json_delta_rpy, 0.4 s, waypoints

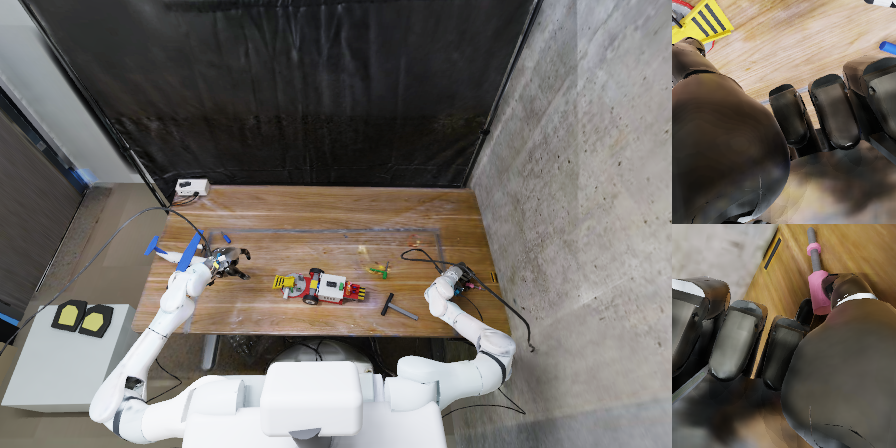R 491 -615 12, -18 -81 -55, -98 22 0, 15, tips -25 -149 236, -24 -172 237, -7 -144 142, 13 -146 138, 32 -150 128. L 491 275 171, -5 -34 -94, 98 14 -10, 73, tips -42 128 234, -43 214 235, -12 152 144, 5 158 133, 24 162 123. Camera -106 -29 1373, 55 -2 -83, -2 -100 2

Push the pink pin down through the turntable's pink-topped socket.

{"right": {"position": {"x": 2.2, "y": 28.9, "z": 59.3}, "rotation": {"roll": 3.8, "pitch": 0.1, "yaw": 1.0}, "grip": 0.00, "index": {"index_x": 0.0, "index_y": 0.1, "index_z": 0.0}, "ring": {"ring_x": 0.0, "ring_y": -0.1, "ring_z": -0.1}, "little": {"little_x": 0.0, "little_y": -0.1, "little_z": -0.1}}, "left": {"position": {"x": 0.2, "y": 0.2, "z": 0.2}, "rotation": {"roll": -0.1, "pitch": 0.0, "yaw": 0.0}, "grip": 0.80, "thumb": {"thumb_x": 0.1, "thumb_y": 0.3, "thumb_z": 0.0}, "index": {"index_x": 0.2, "index_y": -0.5, "index_z": 0.1}, "middle": {"middle_x": 0.1, "middle_y": -0.1, "middle_z": 0.2}}}
